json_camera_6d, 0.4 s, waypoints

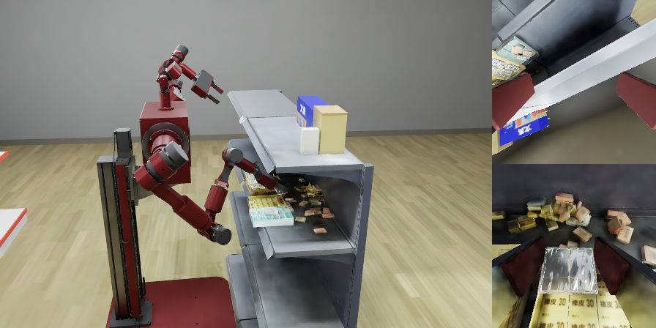R 162 100 1886, 81 47 34, 18 35 -92, 50. L -143 -357 2282, 76 56 33, 17 -66 73, 92. Camera 818, 0 -94 -34
{"right": {"position": [0.162, 0.100, 1.886], "rotation": [0.552, -0.808, -0.204, 0.178, 0.354, -0.918], "gripper": 0.050}, "left": {"position": [-0.143, -0.357, 2.282], "rotation": [-0.628, 0.503, 0.594, 0.168, -0.657, 0.735], "gripper": 0.092}}

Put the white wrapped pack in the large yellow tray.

{"right": {"position": [0.119, 0.048, 1.964], "rotation": [0.449, -0.864, -0.228, 0.175, 0.335, -0.926], "gripper": 0.039}, "left": {"position": [-0.142, -0.359, 2.283], "rotation": [-0.627, 0.504, 0.594, 0.167, -0.657, 0.735], "gripper": 0.092}}
